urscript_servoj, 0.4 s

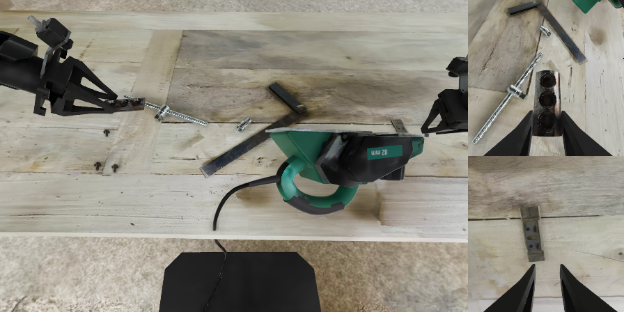R joints -86 74 107 -107 -97 -35 57, 493 -413 53, 15 -1 -99, -5 -100 0, 27. L joints 93 -67 -111 92 65 -54 -11, 499 257 129, 9 -74 -66, -99 -13 1, 31. Torso joints 105. Base. Camera 217 24 416, 50 0 -87, 0 -100 0
servoj([-1.4989, 1.2835, 1.8750, -1.8633, -1.6945, -0.6130, 0.9863]) # right
rq_move(186) # right
servoj([1.6287, -1.1760, -1.9307, 1.6063, 1.1379, -0.9470, -0.1912]) # left
rq_move(176) # left
set_torso([0.105])
set_base([0.000, 0.000, 0.0000])

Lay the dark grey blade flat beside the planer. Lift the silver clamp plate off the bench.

servoj([-1.4700, 1.2324, 1.8750, -1.8077, -1.6836, -0.5245, 0.9579]) # right
rq_move(112) # right
servoj([1.6287, -1.1769, -1.9307, 1.6063, 1.1377, -0.9470, -0.1911]) # left
rq_move(208) # left
